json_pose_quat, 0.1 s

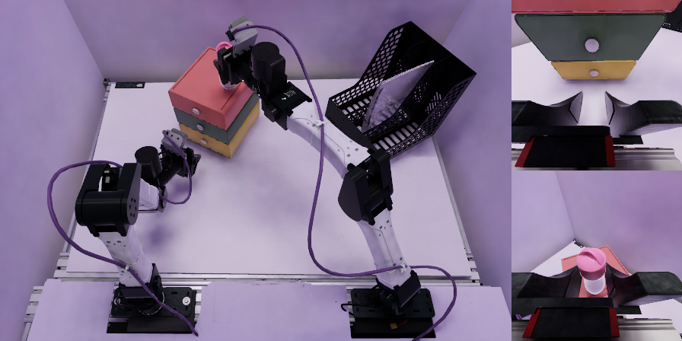R 535 123 333, 78 63 -1, 63 -78 0, 43. L 424 238 61, 86 -46 -24, -47 -88 0, 45. Camera -171 25 972, 50 2 -86, 1 -100 -1
{"right": {"position": [0.535, 0.123, 0.333], "rotation": [0.234, -0.671, -0.238, -0.663], "gripper": 0.043}, "left": {"position": [0.424, 0.238, 0.061], "rotation": [0.150, 0.765, -0.190, 0.597], "gripper": 0.045}}

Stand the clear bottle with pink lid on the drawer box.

{"right": {"position": [0.532, 0.141, 0.332], "rotation": [0.246, -0.649, -0.238, -0.679], "gripper": 0.000}, "left": {"gripper": 0.046}}
